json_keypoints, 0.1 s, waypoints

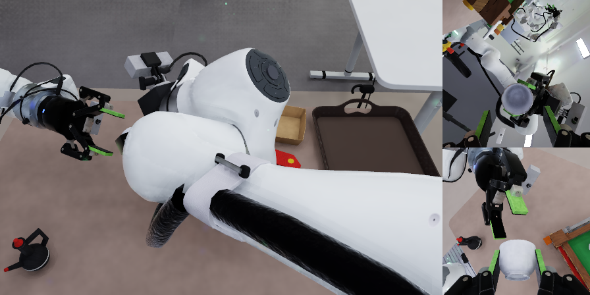R 413 119 254, 28 63 -73, 69 -66 -30, 51. L 438 172 246, -41 -91 6, 72 -29 63, 74. Camera 12 -52 743, 63 2 -78, 3 -100 0
{"right": {"points": [379.5, 44.2, 341.1, 388.7, 142.6, 264.4, 437.5, 95.9, 243.0]}, "left": {"points": [487.6, 281.0, 238.9, 471.6, 158.5, 275.4, 404.1, 185.6, 215.9]}}

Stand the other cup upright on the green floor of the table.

{"right": {"points": [379.4, 43.8, 341.5, 402.3, 129.1, 258.9, 423.6, 108.8, 249.6]}, "left": {"points": [478.4, 258.2, 242.2, 462.6, 135.5, 278.6, 395.2, 162.6, 218.3]}}
